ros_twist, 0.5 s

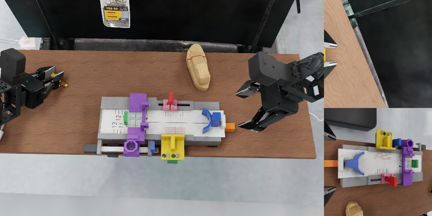R 484 -190 217, -2 58 -82, 100 4 1, 71. L 609 285 116, 75 -43 -50, -50 -87 0, 23. Camera 144 -27 936, 42 2 -91, 5 -100 0

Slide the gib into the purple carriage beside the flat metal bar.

right_twist: {linear: {x: 0.000, y: 0.000, z: 0.000}, angular: {x: 0.00, y: 0.00, z: 0.00}}
right_gripper: {position: 0.070}
left_twist: {linear: {x: -0.001, y: -0.001, z: 0.027}, angular: {x: 0.00, y: 0.00, z: -0.01}}
left_gripper: {position: 0.000}
